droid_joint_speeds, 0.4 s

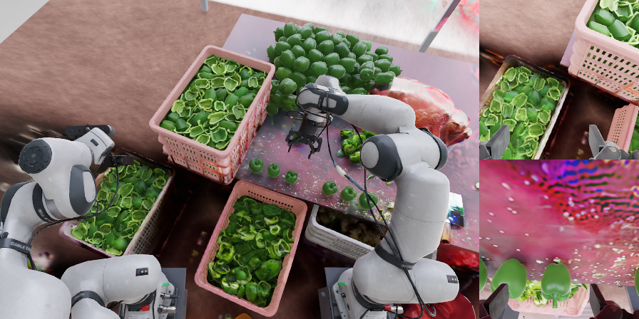R joints -3 46 16 -86 10 99 25, 538 -213 89, -55 26 -79, -35 -93 -6, 89. L joints 8 -62 4 -164 -2 127 10, 346 441 390, 45 -2 -89, 2 -100 3, 89. Camera -82 37 1186, 48 1 -88, 0 -100 -1

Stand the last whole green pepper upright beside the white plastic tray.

[0.13, -0.15, 0.04, -0.15, -0.66, 0.49, -1.02, 0.16, 0.00, 0.00, 0.00, 0.00, 0.00, 0.00, 0.00, 0.01]
